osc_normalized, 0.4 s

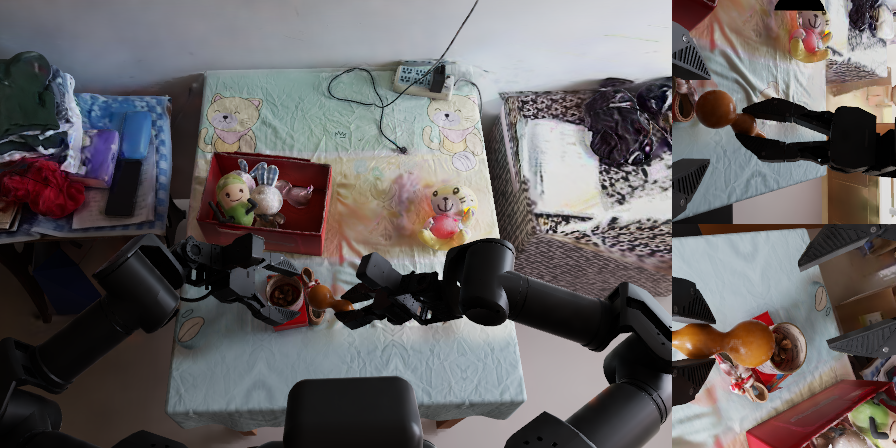R 353 -22 139, 14 60 -78, 92 -37 -11, 33. L 364 77 204, 1 -69 -72, -100 0 -1, 75. Camera -3 18 1280, 43 -2 -90, -4 -100 1

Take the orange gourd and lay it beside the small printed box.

[-0.040, 0.000, 0.043, 0.003, -0.007, 0.204, 1.00, -0.002, 0.004, -0.004, -0.001, 0.004, 0.006, -0.40]
